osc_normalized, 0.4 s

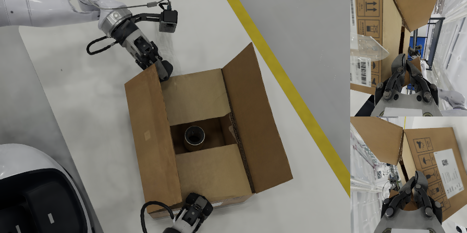R 435 -264 174, 80 43 -41, -36 -20 -91, 0. L 482 15 212, 27 -95 -17, 5 -16 99, 0. Camera 336 -331 1052, 14 28 -95, 89 -45 0

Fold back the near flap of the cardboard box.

[0.000, 0.000, 0.000, 0.000, 0.000, 0.000, 1.00, -0.327, 0.098, 0.103, -0.004, -0.004, -0.143, 1.00]
